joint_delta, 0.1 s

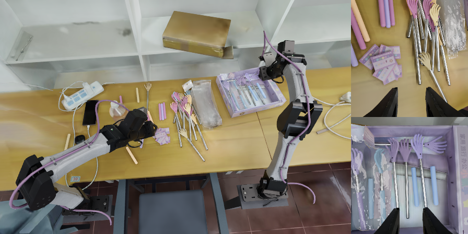R joints -12 129 128 -61 -8 -19, 536 -489 194, 47 4 -88, 15 -99 3, 22. L joints -49 91 66 -24 -3 -52, 289 81 180, 46 -46 -76, -6 -87 49, 27. Camera -85 -15 974, 47 -1 -88, -7 -100 -2

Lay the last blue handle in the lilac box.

R503525514473487493499 L500500500500500500501
